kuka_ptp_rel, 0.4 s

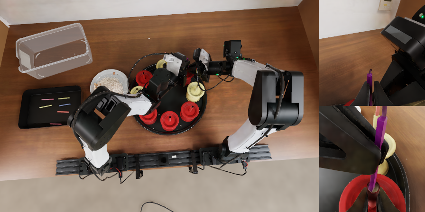R joints -5 104 54 -16 -60 -61, 367 -135 109, 28 85 -44, 95 -32 -2, 10. L joints -46 111 47 55 0 -12, 366 -117 162, 70 -70 -14, -68 -71 20, 3. Camera -8 11 812, 29 -1 -96, -7 -100 -1

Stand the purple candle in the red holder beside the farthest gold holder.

R: GRIP(5.4)
L: PTP_REL {A1 0.00, A2 0.76, A3 -0.30, A4 1.86, A5 -0.04, A6 3.48}
L: GRIP(0.0)
